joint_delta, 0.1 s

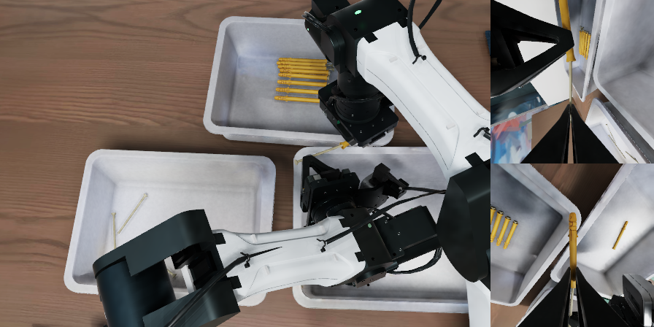R joints 30 121 110 -84 -1 83, 337 -58 146, -9 -3 -100, -81 -58 9, 7. L joints -67 109 66 -41 -71 18, 287 6 160, 87 37 -32, -37 6 -93, 2. Camera -5 10 873, 37 12 -92, 8 -99 -10

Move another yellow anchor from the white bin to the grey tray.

R483513512487440508495 L500502502499500497498
